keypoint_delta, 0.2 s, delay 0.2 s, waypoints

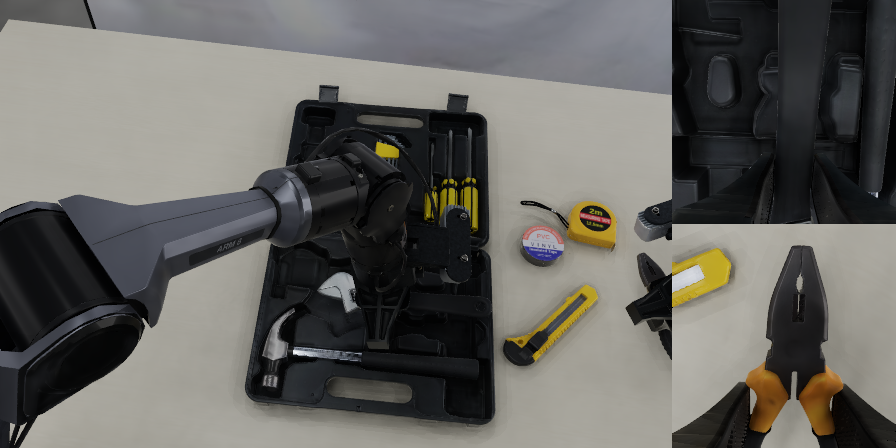R 374 651 293, 2 100 10, 95 -5 29, 43. L 62 644 309, 18 98 2, -11 4 -99, 20. Camera 715, 0 85 53, 100 0 0

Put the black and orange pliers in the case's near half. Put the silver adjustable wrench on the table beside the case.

R500496501540498513458502489 L502487501510499527505500487
